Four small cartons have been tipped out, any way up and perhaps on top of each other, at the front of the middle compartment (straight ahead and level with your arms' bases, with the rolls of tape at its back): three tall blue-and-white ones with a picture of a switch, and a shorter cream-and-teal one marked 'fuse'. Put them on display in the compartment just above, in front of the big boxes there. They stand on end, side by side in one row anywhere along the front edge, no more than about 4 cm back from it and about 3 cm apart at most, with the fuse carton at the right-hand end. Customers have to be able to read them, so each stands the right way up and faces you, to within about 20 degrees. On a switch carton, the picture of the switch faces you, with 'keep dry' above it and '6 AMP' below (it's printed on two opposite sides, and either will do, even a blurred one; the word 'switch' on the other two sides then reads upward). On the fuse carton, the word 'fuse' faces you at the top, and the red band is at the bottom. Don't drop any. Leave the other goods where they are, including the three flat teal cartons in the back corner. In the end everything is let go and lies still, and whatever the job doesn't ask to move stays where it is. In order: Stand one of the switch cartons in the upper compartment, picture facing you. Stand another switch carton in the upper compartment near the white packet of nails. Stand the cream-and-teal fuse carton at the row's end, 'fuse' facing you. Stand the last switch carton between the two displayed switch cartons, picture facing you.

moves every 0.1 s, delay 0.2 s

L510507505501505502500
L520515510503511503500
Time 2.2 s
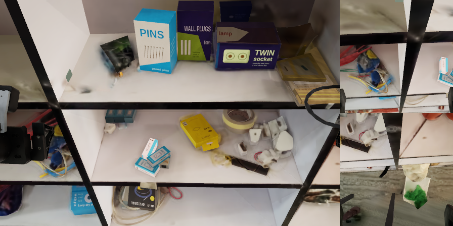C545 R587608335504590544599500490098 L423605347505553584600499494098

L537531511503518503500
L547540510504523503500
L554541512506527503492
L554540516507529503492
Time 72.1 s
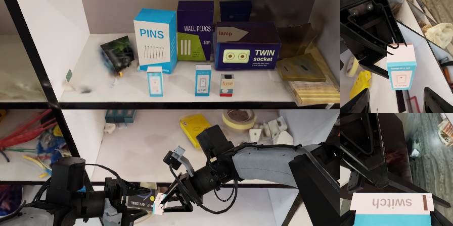C545 R487660333413542474510566574062 L480657333590537523485576436052

hold
hold
hold
L501500502500499501500
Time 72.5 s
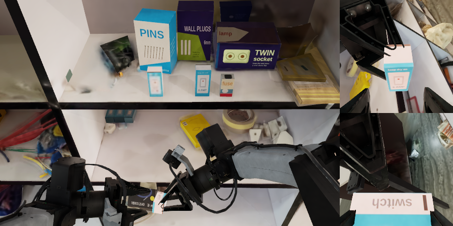C545 R487660334413542474509565575062 L480657333590537523485575436052

L503499503501498502500
L509500507502498501500
L513500512504496500500
L516503514504496500500
L516505513504496500500
L513506510503497501500
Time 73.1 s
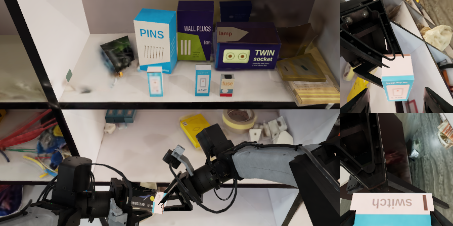C545 R487660334413542474509565575062 L484657333590538521484575436052

L510506509502497501500
L506505507502497501500
L504504505501497501500
L501502505502497501500
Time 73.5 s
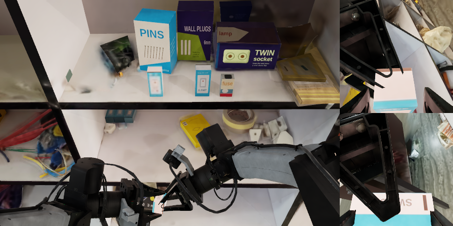C545 R487660334413542474509565575062 L489660334590538520483574435052

L500501505502497501500
L499501505502497501500
L499501505502498501500
L498501505502498501500
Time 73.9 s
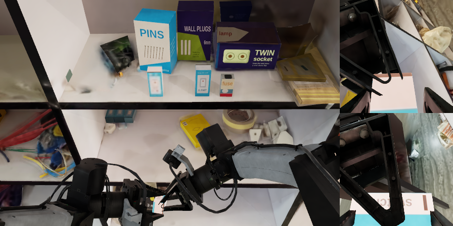C545 R487660334413542474509565575062 L490660334590539520483574435052

L498501505502498501500
L499500505502498501500
L499500503
L499500502
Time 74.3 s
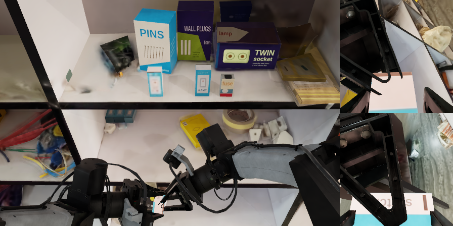C545 R487660334413542474509565575062 L489661334590539521483574435052

hold
hold
hold
L500500500501500500460
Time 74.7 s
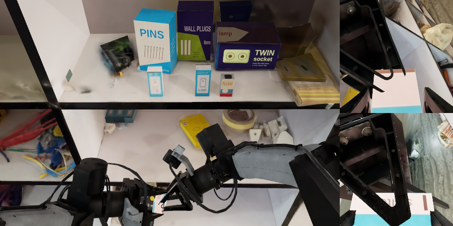C545 R487660334413542474509565575062 L489661335589539523484574435052

L500500500501500500460
L500500499500500500467
L500500500500500500482
L500500500500500500482
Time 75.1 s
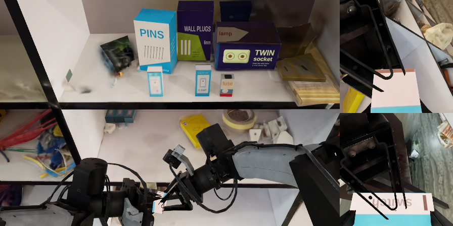C545 R487660334413542475509565575062 L489661335589539523484575435019

L500500500500500500482
R500501500500500499524
R500501500500500499524
R500501500500501499521
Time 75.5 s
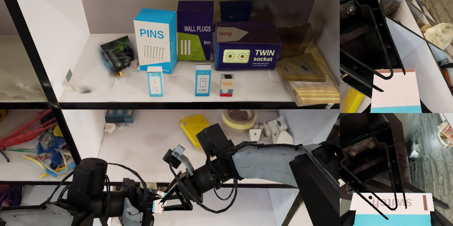C545 R487660334413542475509565575063 L489661335589539523484575435019

hold
hold
hold
R502497502502500501500
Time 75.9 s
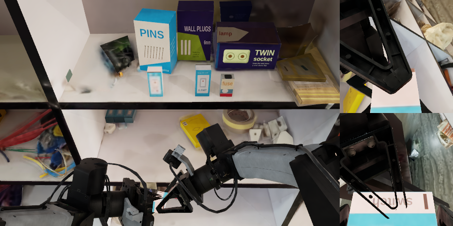C545 R487660334413542475510565575084 L489661335589539523484575436019

R505494504503499501500
R511493503502498501500 L499502500498499500490
R516492501500498500500 L498504500496498501490
R524489502 L497502506490491502490
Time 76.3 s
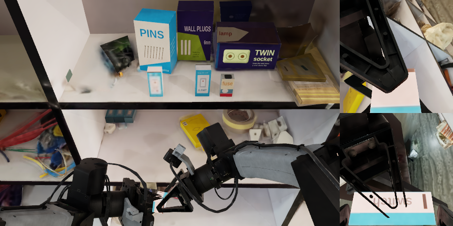C545 R488659335413543475510564576084 L489661335589539523484575436019

R529486502500498501500 L497500511484484504490
R527487503502499502500 L497485520479474504490
R522489501503500503500 L499468529477466503490
R516493497502500503500 L499451533478460500490
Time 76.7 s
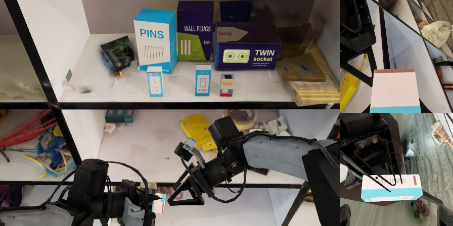C545 R497656339413545478513562577084 L488662336585546527488566425019

R513497495501501503500 L497447532477456498490
R512502491500501502500 L495447525476454496490
R511505490 L494447521477453495490
R511505493500501502500 L492445517479453494490
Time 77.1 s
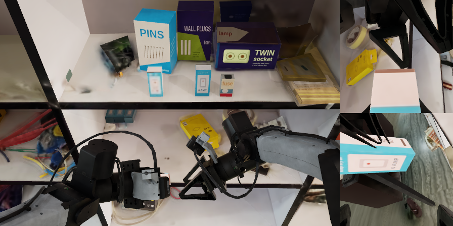C545 R502655339412545482514559579084 L492644345573550547518552417019

R510504494501501502500 L491443514482452492490
R510505493 L489442511484452491490
R509504494501501502500 L489444510486452490490
R508504495 L488449511488452489490
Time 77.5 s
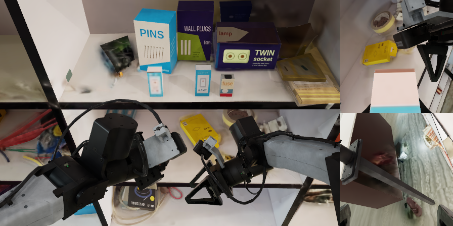C545 R505656338412545485516559579084 L495624348555554563553536423019

R508504495 L487453511490452489490
R507503496500500501500 L485456512493452488490
R507504496 L484456513495452487490
R507504494500500501500 L487458516499453486490
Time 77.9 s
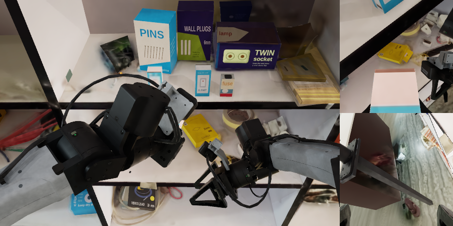C545 R508656338412545487517557580084 L497608351537556574580522444019

R507504494 L490458517503455485490
R508505494 L493466519505464487490
R509506495 L493473520507473488490
R508506494 L491486517505483494490
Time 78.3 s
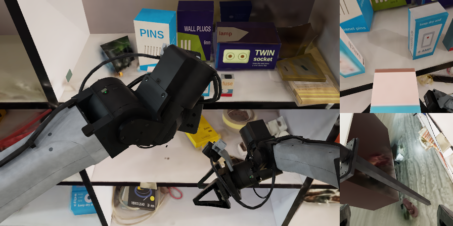C545 R510657338411545489518556581084 L501593357512553584598504483019

R506506493497500501500 L493494514504491497490
R503506492496499501500 L493495510503494499490
R501505492496499501500 L493494508503495500490
R501504493497499501500 L494494506503496500490
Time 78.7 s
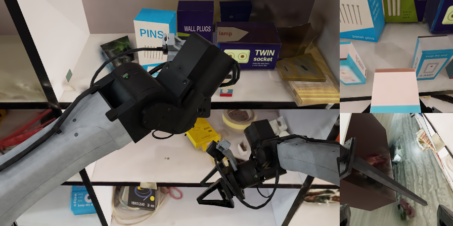C545 R512657338411545490518555582084 L501592360506552585600500493019

R501504494496499501500 L495494506503496500490
R501504494496499501500 L495493505503496500490
R500503494497500501500 L494493505503496500490
R500503495497500501500 L495493505503497499490
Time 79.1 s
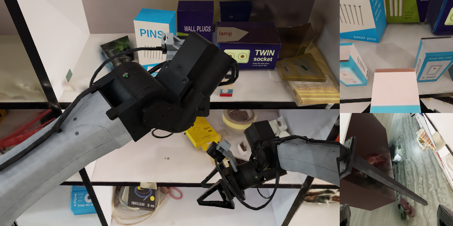C545 R512657338412545489518554582084 L501592361506551586600500493019

R499502497 L496493503502498499490
L498494502
L499495500
hold
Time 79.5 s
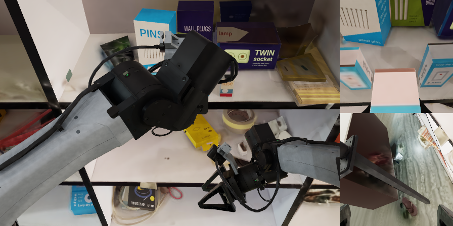C545 R512658337411545488518556581084 L500591362504550587600500496019

hold
hold
hold
L503503508502500499490
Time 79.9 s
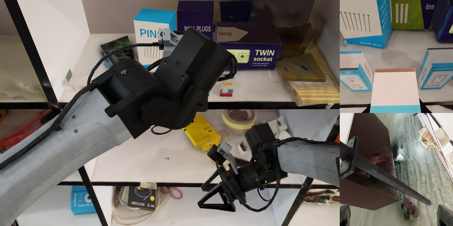C545 R512658337411544488518557580084 L500590362504549587600500496019

L505505516503500499490
L505511522
L505517523
L505520519499502502490
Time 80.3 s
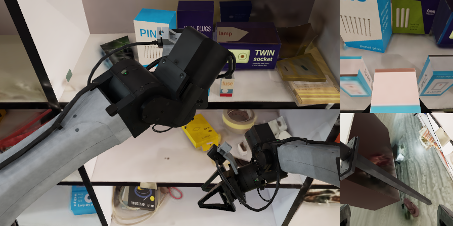C545 R512658337411544488518557580084 L500590365503547588600497498019

L506520515498503503490
L506517510497503502490
L505514506497503502490
L505513503497503502490
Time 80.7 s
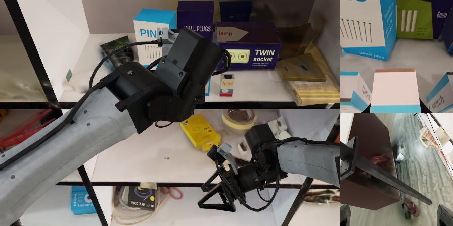C545 R512658337411544488518558580084 L499593371501546589600498500019

L505511501498503502490
L506511500498503502490
L505511500497503502490
L505510499497503502490
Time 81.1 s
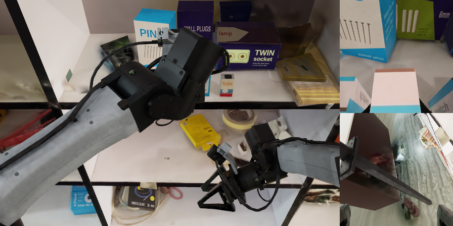C545 R512658337411544488518557580084 L499594372501546589600499500019

L505509499498503502490
L504509499498502502490
L503507500
L503503500
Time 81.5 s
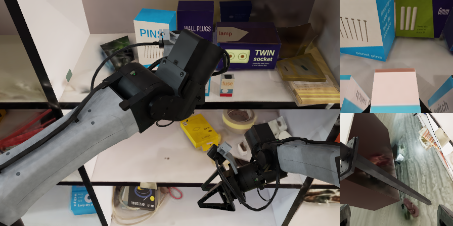C545 R512658337411544488518557580084 L499596372501548588600500499019

L502501499
hold
hold
hold
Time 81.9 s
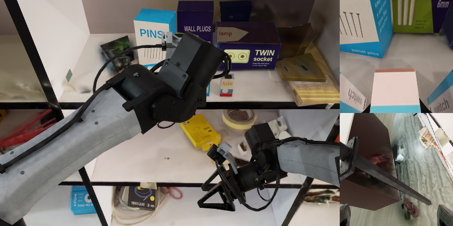C545 R512658337411544488518557580084 L500597372502548588600500498019

L500499500500500500521
L499499500500500500521
L499499500500500500518
hold
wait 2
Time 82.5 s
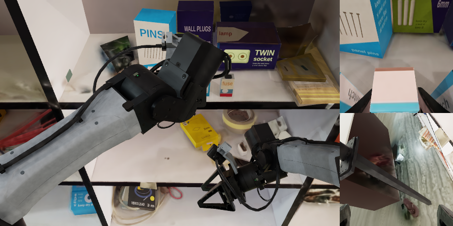C545 R512658337411544488518557580084 L500597372502548587600500498039

L496494495500499499500
L493489490501497499500
L490486481500497499500
L488481474501496500500
L487474467501497499500
L485468463502496498500
L487465467504497496540
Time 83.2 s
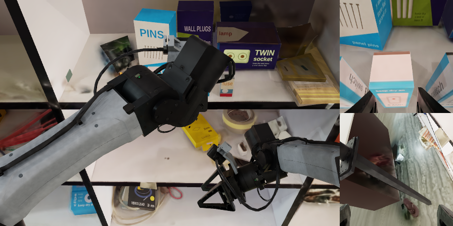C545 R512658337411544488518557580084 L500597368501550586600502498039

L490467472504498495540
L489477483503498497540
L488484491503497498520
L488489495502496499510
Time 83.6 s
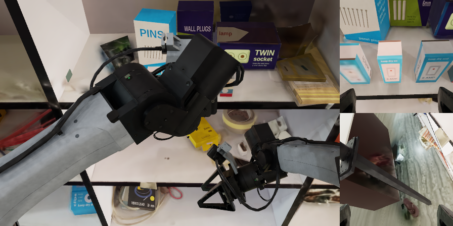C545 R512658337411544488518557580084 L501589358504549587600499496088

L488489496502497499500
L489489496502497498500
L490488496502497498500
L491489496502498498500
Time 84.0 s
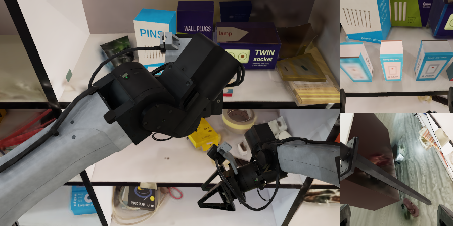C545 R512658337411544488518557580084 L500589358503549587600500497098

L493490497502499498500
L496495498
hold
L502504501
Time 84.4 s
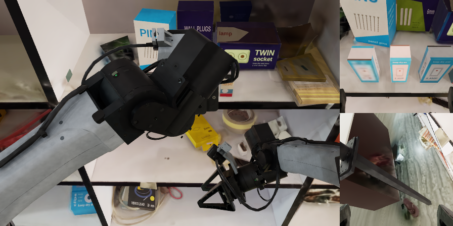C545 R512658337411544488518557580084 L497585357502547588600497499098

L503505501
L504505501
L503505501
L503505501
L503505502
L503505502
L503504502
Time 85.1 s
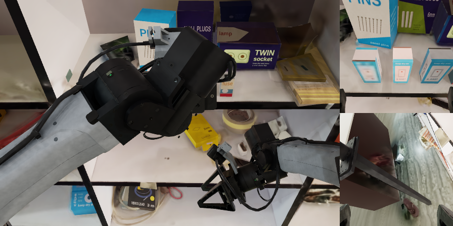C545 R512658337411544488518557580084 L497585357502547588600497499098

L503503501
L502503501
L502502501
hold
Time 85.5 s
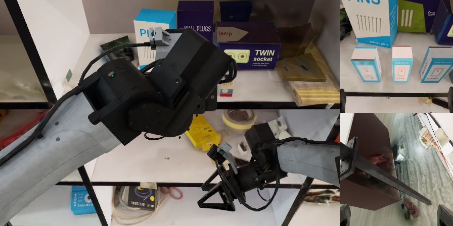C545 R512658337411544488518557580084 L498586357502547588600498499098

hold
hold
hold
hold
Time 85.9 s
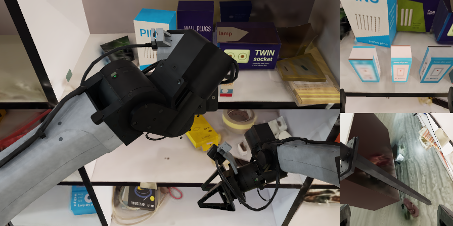C545 R512658337411544488518557580084 L498586357502547588600498499098

hold
hold
hold
hold
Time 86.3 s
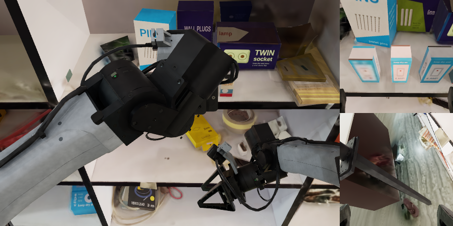C545 R512658337411544488518557580084 L498586357502547588600498499098

hold
hold
hold
hold
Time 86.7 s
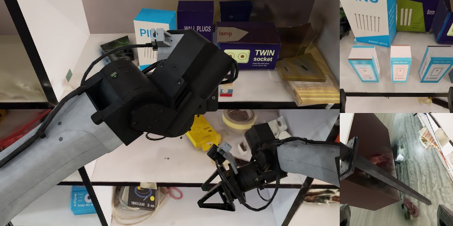C545 R512658337411544488518557580084 L498586357502547588600497499098

hold
hold
hold
hold
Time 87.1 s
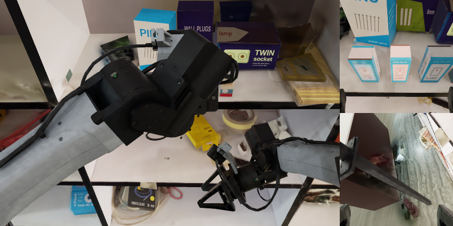C545 R512658337411544488518557580084 L498586357502547588600497499098

done
